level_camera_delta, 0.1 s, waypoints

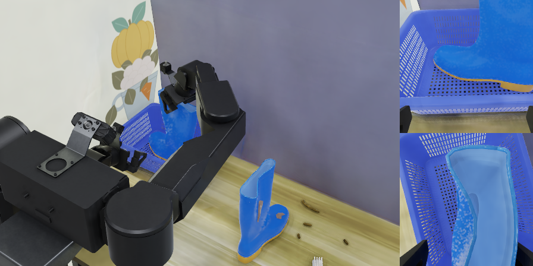R -74 878 1323, -29 89 35, 74 -2 67, 70. L -215 1001 1257, 52 37 77, 83 2 -56, 99. Camera 1128, 0 60 80, 100 0 0

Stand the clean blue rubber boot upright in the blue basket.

R510470490500500500530 L500500500
